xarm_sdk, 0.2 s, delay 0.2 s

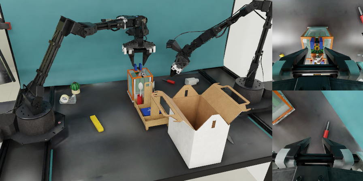R 258 -192 81, 33 40 -86, 81 -59 4, 30. L 226 5 169, 2 3 -100, 2 -100 -3, 45. Camera -811 277 627, 84 -21 -49, -24 -97 0
right.set_servo_cartesian([257.9, -192.3, 80.6, 177.4, -30.9, 55.2])
right.set_gripper_position(420)
left.set_servo_cartesian([225.7, 4.5, 169.3, -178.2, -1.3, 1.0])
left.set_gripper_position(632)

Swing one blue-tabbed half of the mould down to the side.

right.set_servo_cartesian([246.3, -144.2, 136.1, 177.9, -32.0, 67.5])
right.set_gripper_position(0)
left.set_servo_cartesian([229.8, 19.9, 179.4, -179.9, -1.8, 1.7])
left.set_gripper_position(639)
